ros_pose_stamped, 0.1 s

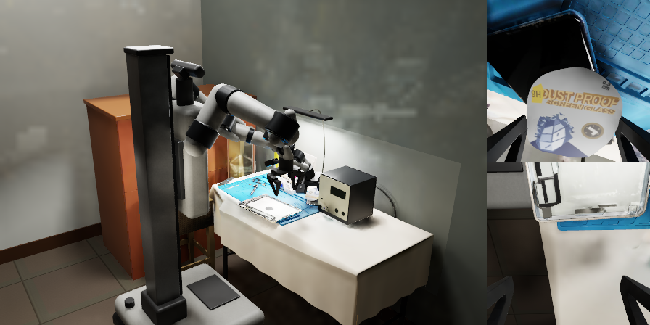R 309 -182 145, 1 -1 -100, 100 0 1, 89. L 555 -92 42, 38 -3 -93, -38 90 -19, 73. Camera -731 -1366 832, 54 77 -34, 81 -58 0
right_pose: {position: {x: 0.3094, y: -0.1816, z: 0.1452}, orientation: {x: 0.709, y: 0.706, z: -0.001, w: 0.007}}
right_gripper: {position: 0.0894}
left_pose: {position: {x: 0.5550, y: -0.0919, z: 0.0416}, orientation: {x: -0.211, y: 0.958, z: -0.058, w: 0.184}}
left_gripper: {position: 0.0731}

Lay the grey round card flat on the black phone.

right_gripper: {position: 0.0891}
left_pose: {position: {x: 0.5530, y: -0.0944, z: 0.0398}, orientation: {x: -0.211, y: 0.958, z: -0.062, w: 0.182}}
left_gripper: {position: 0.0847}
